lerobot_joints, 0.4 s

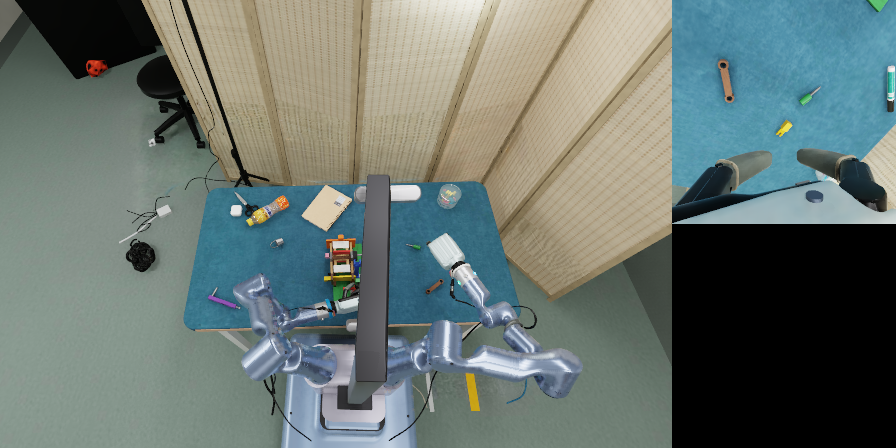R joints -19 -57 70 -124 78 -17 153, 366 -303 271, 33 -4 -94, 79 55 25, 20, tips -6 75 132, -4 119 139, -12 86 85, -30 86 81, -49 91 78. L joints -61 -102 17 -84 96 74 112, 304 -28 125, 94 -24 -25, -25 -97 0, 24, tips -8 71 134, -6 120 141, 5 86 85, 23 87 81, 41 93 78. Camera -154 43 1403, 49 1 -87, -1 -100 -1
{"right_j1.pos": -18.6, "right_j2.pos": -57.1, "right_j3.pos": 69.8, "right_j4.pos": -123.8, "right_j5.pos": 77.8, "right_j6.pos": -17.4, "right_j7.pos": 152.9, "right_grip.pos": 20, "right_thumb_x.pos": -6.0, "right_thumb_y.pos": 74.5, "right_thumb_z.pos": 132.3, "right_index_x.pos": -4.2, "right_index_y.pos": 119.1, "right_index_z.pos": 139.4, "right_middle_x.pos": -12.2, "right_middle_y.pos": 85.8, "right_middle_z.pos": 85.3, "right_ring_x.pos": -30.0, "right_ring_y.pos": 85.6, "right_ring_z.pos": 80.6, "right_little_x.pos": -49.2, "right_little_y.pos": 90.8, "right_little_z.pos": 78.0, "left_j1.pos": -60.8, "left_j2.pos": -102.4, "left_j3.pos": 17.5, "left_j4.pos": -83.9, "left_j5.pos": 96.2, "left_j6.pos": 73.9, "left_j7.pos": 111.9, "left_grip.pos": 24, "left_thumb_x.pos": -8.0, "left_thumb_y.pos": 71.3, "left_thumb_z.pos": 133.9, "left_index_x.pos": -6.0, "left_index_y.pos": 120.4, "left_index_z.pos": 141.4, "left_middle_x.pos": 4.6, "left_middle_y.pos": 85.7, "left_middle_z.pos": 85.3, "left_ring_x.pos": 22.6, "left_ring_y.pos": 86.9, "left_ring_z.pos": 81.1, "left_little_x.pos": 41.1, "left_little_y.pos": 93.4, "left_little_z.pos": 78.4}

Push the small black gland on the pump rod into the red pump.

{"right_j1.pos": -18.6, "right_j2.pos": -57.1, "right_j3.pos": 69.8, "right_j4.pos": -123.8, "right_j5.pos": 77.8, "right_j6.pos": -17.4, "right_j7.pos": 152.9, "right_grip.pos": 25, "right_thumb_x.pos": -6.0, "right_thumb_y.pos": 74.6, "right_thumb_z.pos": 132.3, "right_index_x.pos": -4.2, "right_index_y.pos": 119.0, "right_index_z.pos": 139.4, "right_middle_x.pos": -12.2, "right_middle_y.pos": 85.8, "right_middle_z.pos": 85.3, "right_ring_x.pos": -30.1, "right_ring_y.pos": 85.5, "right_ring_z.pos": 80.8, "right_little_x.pos": -49.1, "right_little_y.pos": 90.8, "right_little_z.pos": 77.9, "left_j1.pos": -60.6, "left_j2.pos": -103.0, "left_j3.pos": 17.0, "left_j4.pos": -84.1, "left_j5.pos": 94.4, "left_j6.pos": 73.1, "left_j7.pos": 111.1, "left_grip.pos": 0, "left_thumb_x.pos": -7.9, "left_thumb_y.pos": 71.0, "left_thumb_z.pos": 134.0, "left_index_x.pos": -6.0, "left_index_y.pos": 120.1, "left_index_z.pos": 141.2, "left_middle_x.pos": 4.7, "left_middle_y.pos": 85.7, "left_middle_z.pos": 85.5, "left_ring_x.pos": 22.6, "left_ring_y.pos": 86.9, "left_ring_z.pos": 81.1, "left_little_x.pos": 41.1, "left_little_y.pos": 93.4, "left_little_z.pos": 78.4}
